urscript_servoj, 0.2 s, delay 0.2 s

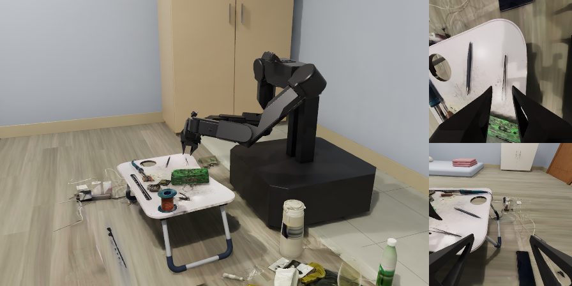R joints 7 15 -10 -103 -15 7 30, 429 -319 86, 93 0 -37, 1 -100 3, 99. L joints 47 12 -45 51 11 -56 -69, 474 -139 53, 15 -22 -96, -97 14 -19, 35. Camera 981 1692 798, -32 -88 -34, -94 34 0
servoj([0.1237, 0.2664, -0.1729, -1.8012, -0.2679, 0.1160, 0.5210]) # right
rq_move(2) # right
servoj([0.8211, 0.2045, -0.7880, 0.8956, 0.1919, -0.9746, -1.2056]) # left
rq_move(165) # left

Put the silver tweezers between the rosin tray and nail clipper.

servoj([0.8459, 0.2048, -0.8502, 0.8675, 0.2307, -0.9580, -1.1985]) # left
